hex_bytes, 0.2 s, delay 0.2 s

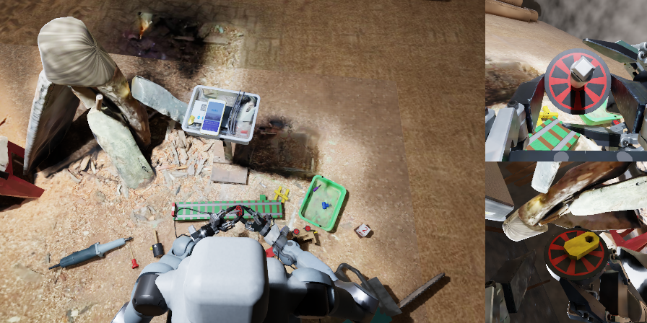R -9 1284 303, -79 -13 60, -38 87 -31, 75. L -16 1281 304, 83 0 56, 53 -33 -78, 56. Camera 1568, 0 92 40, 100 0 0

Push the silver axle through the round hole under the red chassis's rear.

8088008007F680C7F5DB9800800800800800800DA4
